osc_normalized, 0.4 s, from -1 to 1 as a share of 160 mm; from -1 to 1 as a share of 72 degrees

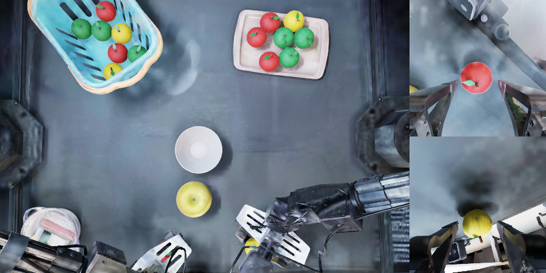R -240 -124 31, -55 21 -81, -56 -81 17, 60. L -242 84 31, -3 -4 -100, -65 76 -1, 60. Camera -34 -9 719, 7 0 -100, -1 -100 0

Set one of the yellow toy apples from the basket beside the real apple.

[0.002, 0.003, -0.002, 0.000, 0.000, 0.000, -1.00, -0.003, 0.001, 0.003, 0.000, 0.001, 0.002, -1.00]
